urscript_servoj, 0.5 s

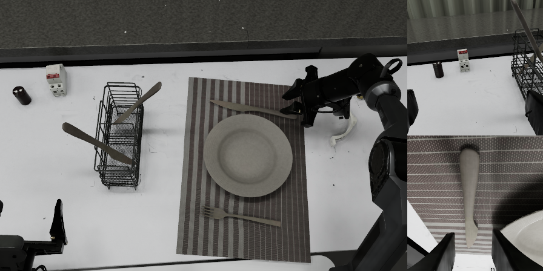R joints -11 116 -81 37 59 71, 427 -264 78, 21 47 -86, -97 22 -12, 31. L joints -4 -1 3 -3 12 7, 182 279 165, 99 -5 -16, -7 -99 -10, 100. Camera -4 3 864, 41 -7 -91, -6 -100 5
servoj([-0.1905, 2.0209, -1.4125, 0.6484, 1.0278, 1.2429]) # right
rq_move(175) # right
servoj([-0.0639, -0.0098, 0.0546, -0.0446, 0.2177, 0.1199]) # left
rq_move(0) # left

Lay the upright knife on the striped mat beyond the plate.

servoj([-0.1916, 2.0184, -1.4282, 0.6533, 1.0302, 1.2404]) # right
rq_move(173) # right
